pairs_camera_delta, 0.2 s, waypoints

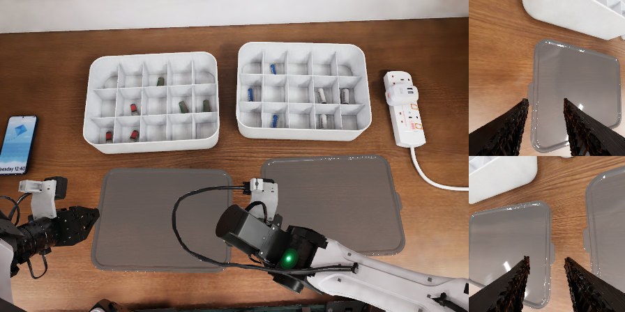R 11 123 725, -30 -17 94, 94 13 33, 44. L -311 124 731, 35 -16 92, 92 -14 -37, 48. Camera 793, -1 -36 -93

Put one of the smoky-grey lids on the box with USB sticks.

R: position x=-4 y=+6 z=+11 rotation rx=-0.7 ry=+0.4 rz=+0.1 grip=-1 | L: position x=-2 y=+5 z=+9 rotation rx=+0.0 ry=+0.0 rz=+0.3
